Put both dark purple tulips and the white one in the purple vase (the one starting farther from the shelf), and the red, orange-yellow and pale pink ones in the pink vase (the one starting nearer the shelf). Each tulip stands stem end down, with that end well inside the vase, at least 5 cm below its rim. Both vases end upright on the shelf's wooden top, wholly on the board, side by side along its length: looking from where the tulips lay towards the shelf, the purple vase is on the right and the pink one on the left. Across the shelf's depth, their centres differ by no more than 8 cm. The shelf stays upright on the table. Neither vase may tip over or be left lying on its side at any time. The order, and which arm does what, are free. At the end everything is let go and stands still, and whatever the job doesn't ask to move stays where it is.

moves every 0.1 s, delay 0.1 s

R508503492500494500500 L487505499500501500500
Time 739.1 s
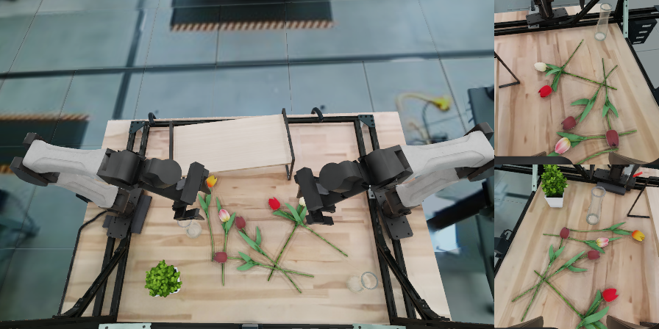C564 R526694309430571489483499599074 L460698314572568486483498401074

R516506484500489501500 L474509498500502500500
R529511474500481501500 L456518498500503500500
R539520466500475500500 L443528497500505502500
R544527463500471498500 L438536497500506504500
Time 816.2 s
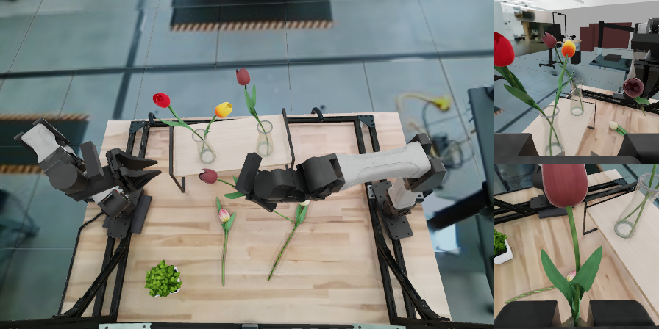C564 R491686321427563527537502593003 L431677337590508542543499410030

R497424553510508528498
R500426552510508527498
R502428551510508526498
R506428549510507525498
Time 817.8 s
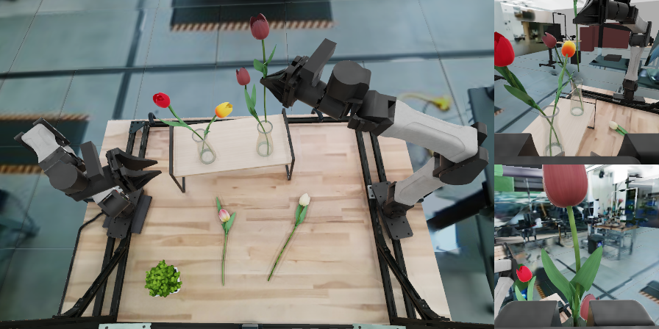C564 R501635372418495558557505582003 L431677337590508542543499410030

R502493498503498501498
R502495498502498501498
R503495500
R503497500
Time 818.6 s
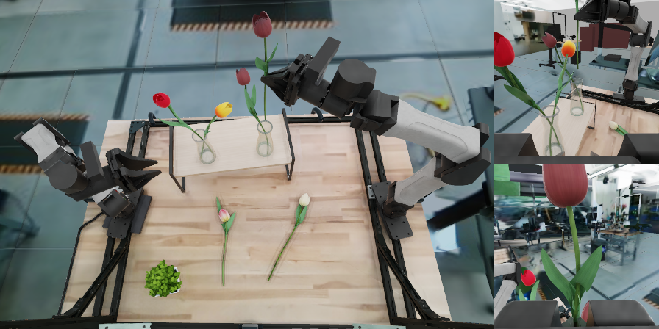C564 R501633371417492555555504583003 L431677337590508542543499410030

R499503501
R500502500
R499502501
R499502501
R499502500
R499502500
R499502500
R499502500
R499502500
R500502500
R500502500
R499502500
R500507500 L506506498497498502519
R500513500 L511512496493497505519
R500521500 L519520492488494509509
R502521499501500502498 L524526491483492512500
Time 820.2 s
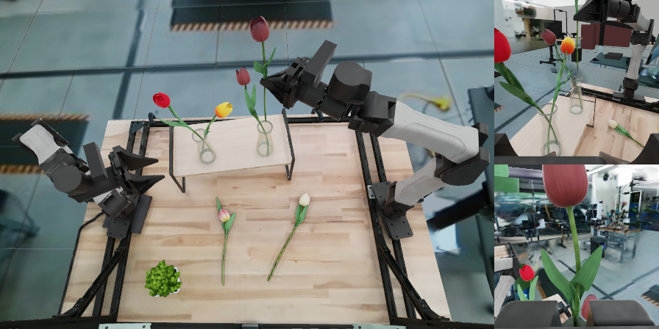C564 R500640372417497555555502583003 L434679336588513545546497411049

R504519499501500505498 L525531488478492514500
R505517499502500507498 L524534487475491515500
R504518502499500509498 L521534485473490515500
R503520506497500509498 L518533483472489515500
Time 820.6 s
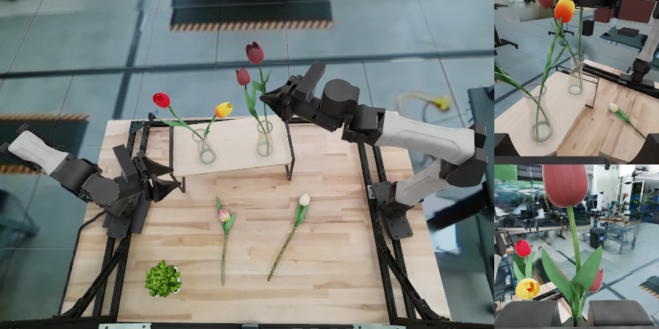C564 R501654372417501556556502583003 L444688331579536549555490417049

R501523508494500509498 L516533482471488515500
R500525508493500508498 L513532483472487515500
R499524504493499508498 L512530482472486515500
R498522502493499508498 L512530481473486516500
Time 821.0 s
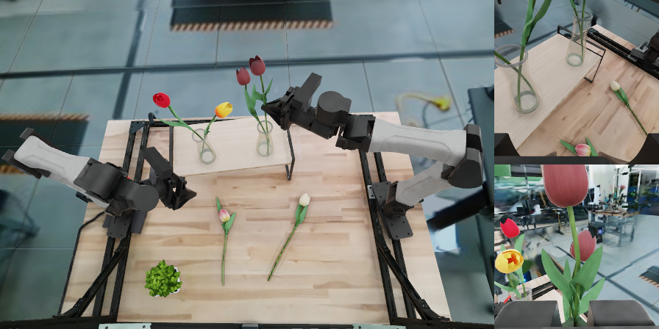C564 R502668375418505557558507581003 L451698326565560546567482428049

R497518500494498507498 L511530479473485516500
R496516500495498507498 L511529479474485516500
R495510499496499506498 L510527478474484517500
R495509499497499506498 L510526477475483517500
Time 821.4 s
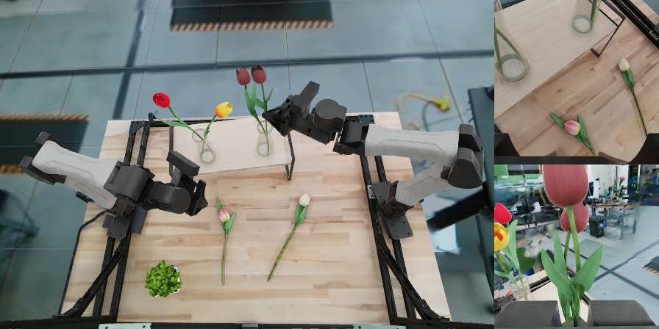C564 R502677375418507557557513581003 L456707319547580537580479443049

R495503500498499505498 L510526476475483517500
R495501500498499504498 L510526476476483518500
R495500500499499503528 L510527476476482518500
R495500500499499503528 L511527476476482518500
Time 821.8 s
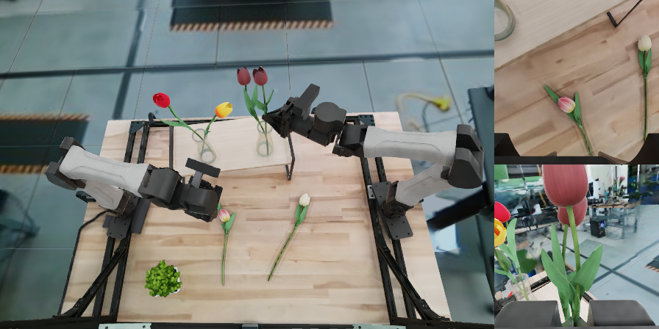C564 R502678375418506557557515581007 L461715311528593524590483461049

R496498500500499503523 L510532475476482519500
R497497500500499503500 L511535475477482519500
R505497496 L510544478480484516500
R512497491 L510551481484486513500
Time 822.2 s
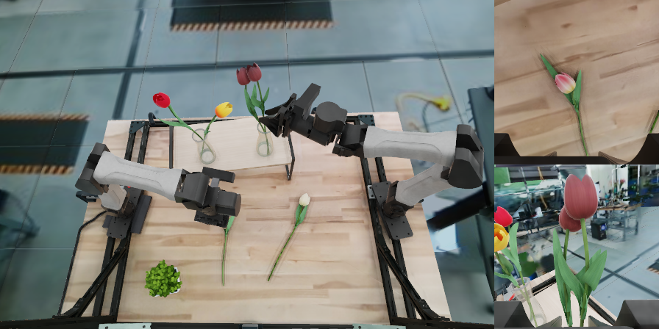C564 R502676375418503557556516581030 L465726304506599508597495478049

R520495486 L507548488489490507500
R526488482 L507547494493493503500
R533485478 L506532499496495500500
R538490474 L510518501497496498500
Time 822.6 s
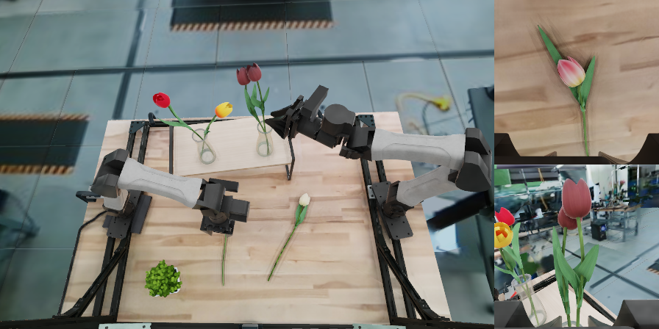C564 R508674372417500556556516581030 L464739301497600500599503484049

R535495462498499495500 L511509502498497497500
R532498455497500491500 L508507503499497498500
R510498445497500485500 L505507504499497499500
R493498441497501480500 L504507504499497500500
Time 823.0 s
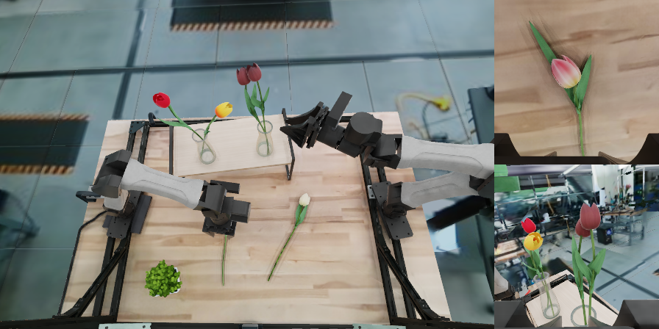C564 R516669356414502552551516584030 L466739300500600499599500484049

R481495444498503478500 L502507504
R478497450500506477500 L501506502
R486506464501508478500 L499505500
R493510473503508481500 L499502499
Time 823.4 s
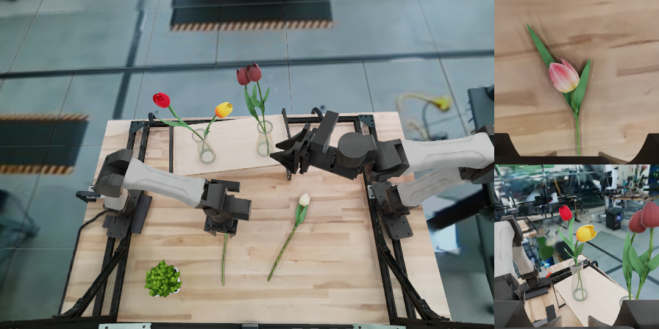C564 R504663335413516547549509587030 L467741301500600498599500487049

R503511489503508486500
R507507498502507491500
R508503503502506495500
R506499503501504497500
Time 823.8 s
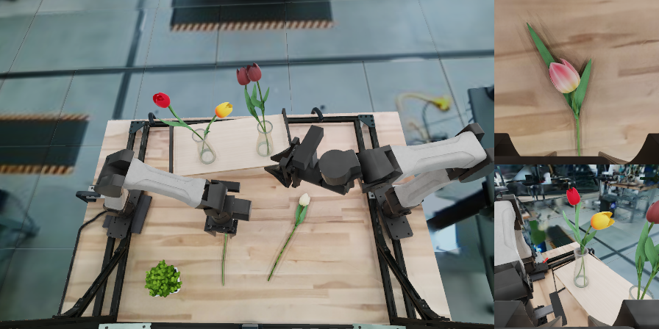C564 R504667332418525551553503585030 L467741301500600498599500487049

R504497501501503498500
R503497499
R502497499
R501499498
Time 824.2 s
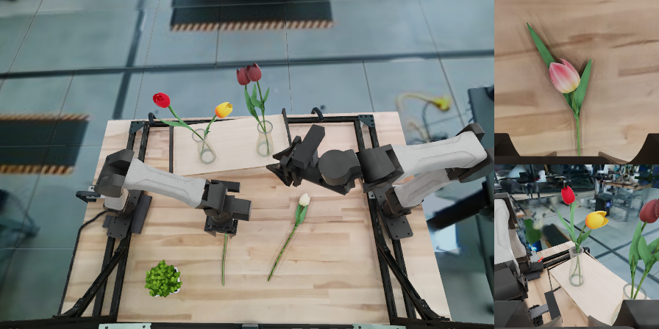C564 R505666333419525553555502583030 L467741301500600498599500487049

hold
hold
hold
hold
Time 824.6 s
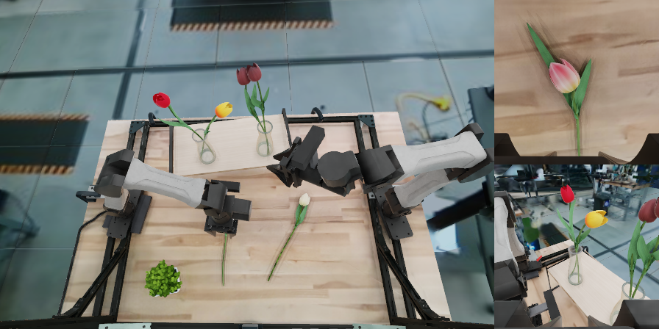C564 R505666332420526554556500583030 L467741301500600498599500487049

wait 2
L500508500
L501515500
L501524500
L501529499
L503528499
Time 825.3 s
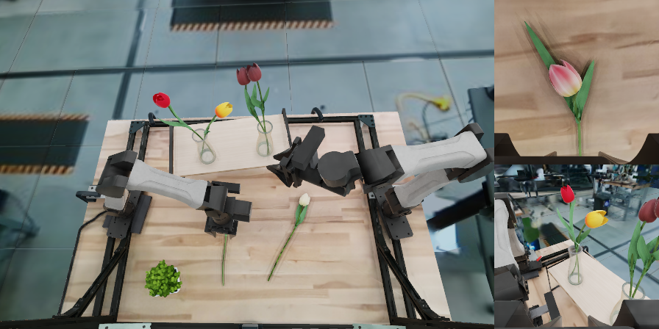C564 R505666332420526554556500583030 L466746302498600499599502487049

L505525499
L507520499500500497500
L507518499500500497500
L506515499500500497500
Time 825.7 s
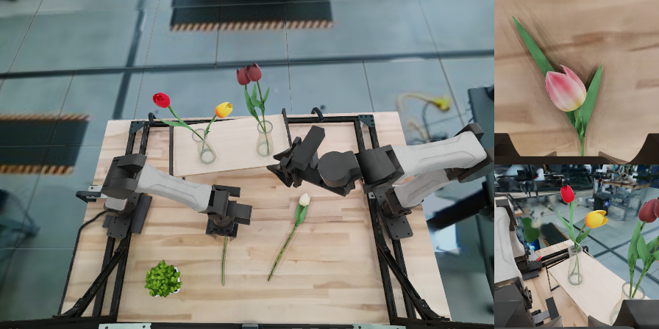C564 R505666332420526554556500583030 L466753302497600499599503487049

L505513500
L504511500
L504510500
L503510501
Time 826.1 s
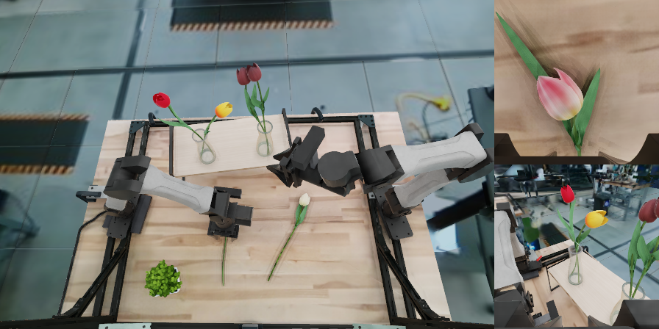C564 R505666332420526554556500583030 L467756301498600499599502487049

L502511501
L502508501
L502506500
L502504500
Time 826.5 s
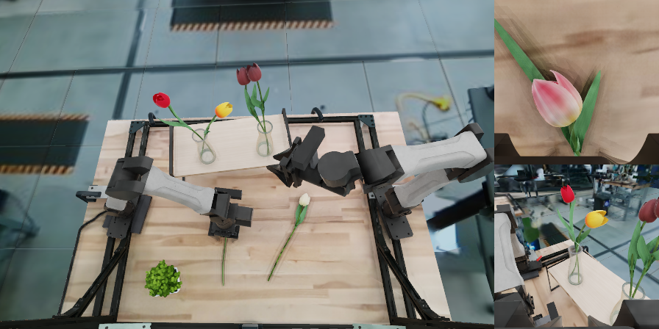C564 R505666332420526554556500583030 L467758301498600499599501487049

L502504500
L502504500
L502504501
L502504501
L501504501
L501504500500500499460
L501504500500500499460
L500503501501500499466
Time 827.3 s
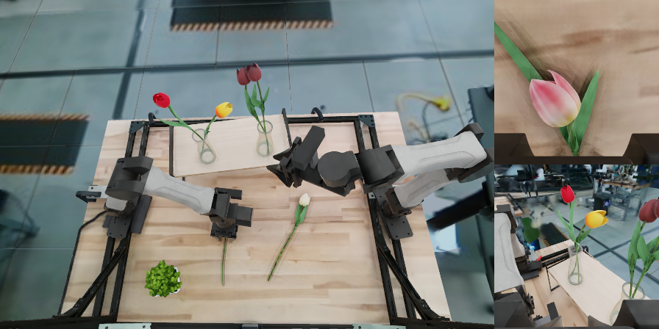C564 R505666332420526554556500583030 L467758301499600498599501487014

L502503501501500499487
L504503501
L504503501
L504503501
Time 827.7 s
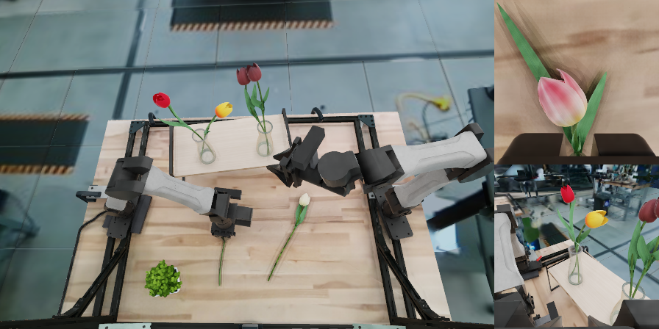C564 R505666332420526554556501583030 L466758302498600498599502487003

L504487501
L503472501
L506454506505502495498
L509436510509505492498
L515427517515509486498
L515426523520513482498
L511433528525516482498
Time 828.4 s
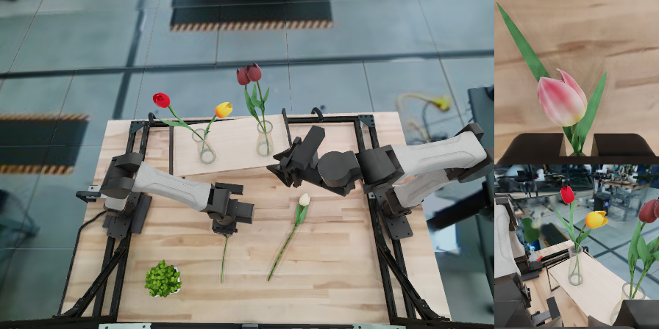C564 R505666332420526554556501583030 L472744304508599506598493483003

L508439531528517484498
L509441533530517484498
L511438533531517484498
L512433534532516483498
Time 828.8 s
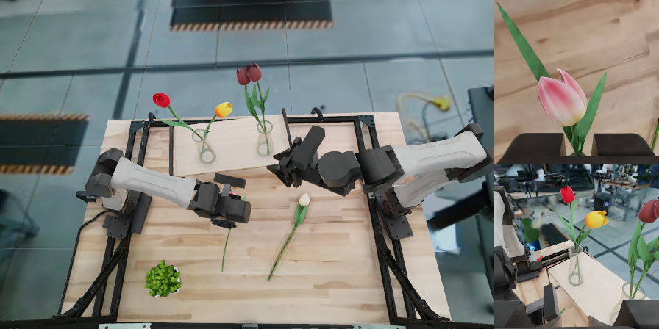C564 R505666332420526554556501583030 L475733311525593526593485465003

L515429533532516481498
L515425532533515481498
L516421531533514480498
L514417530533512480498
